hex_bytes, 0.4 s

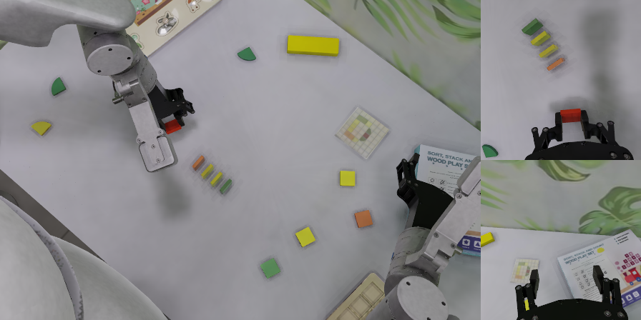R 273 811 160, 38 57 72, 87 3 -49, 71. L -116 951 281, 23 96 -17, -92 16 -36, 25. Camera 1004, 0 98 22, 100 0 0

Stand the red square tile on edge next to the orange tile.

8008008008008008000008938538478C9B25647C14
